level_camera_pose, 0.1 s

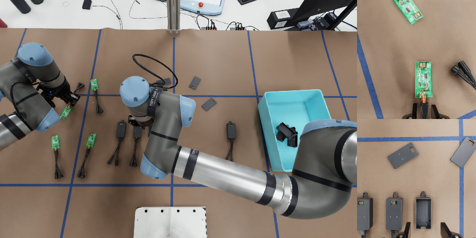R -103 725 231, 0 100 0, 100 0 -1, 53. L -481 779 364, -17 98 -5, -93 -14 34, 27. Camera 796, 1 94 34, 100 -1 0
R474681308500600500600500499053 L380695341483598495407486534027

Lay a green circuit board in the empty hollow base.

R474682308498600499600502500013 L380695341483598495407486534000
